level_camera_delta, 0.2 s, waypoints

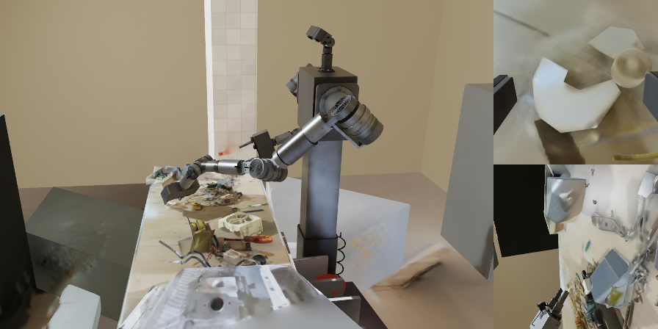R -12 769 2271, -93 37 -9, 36 93 4, 80. L -338 868 1903, -42 70 58, 81 0 59, 66. Camera 896, 0 34 94, 100 0 0

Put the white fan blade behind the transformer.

R501502501500500500500 L497504505500500500499
